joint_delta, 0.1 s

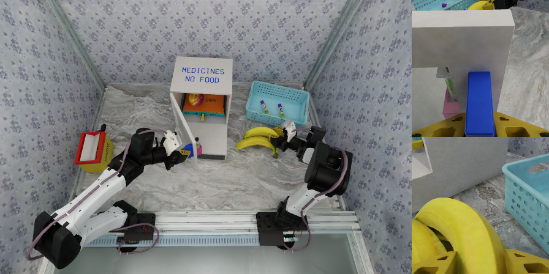R joints -24 97 34 23 -64 -37, 363 -303 108, 67 68 -28, 72 -70 2, 30. L joints -33 55 38 -13 32 17, 217 69 227, 35 -83 -43, -92 -39 1, 12. Camera -161 -1 978, 50 0 -86, -1 -100 0

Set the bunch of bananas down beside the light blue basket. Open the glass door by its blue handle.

R495502474502509492470 L513491492499518510488
